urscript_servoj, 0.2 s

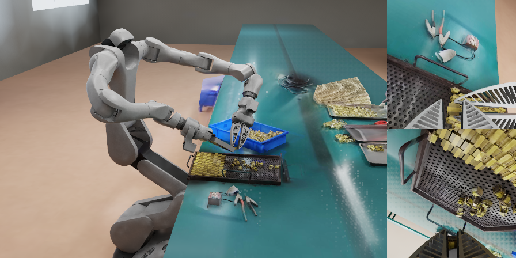R joints -21 -66 -99 -140 -115 24 53, 549 -60 116, 83 30 -47, -50 77 -39, 11. L joints 14 33 72 -69 -54 52 -55, 567 -40 129, -5 -73 -68, -83 -34 43, 22. Camera 949 -1673 815, -32 88 -34, 94 34 0
servoj([-0.3720, -1.1502, -1.7288, -2.4432, -2.0139, 0.4258, 0.9187]) # right
rq_move(231) # right
servoj([0.2359, 0.5792, 1.2548, -1.2067, -0.9509, 0.9139, -0.9585]) # left
rq_move(207) # left

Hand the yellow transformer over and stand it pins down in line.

rq_move(244) # right
rq_move(208) # left
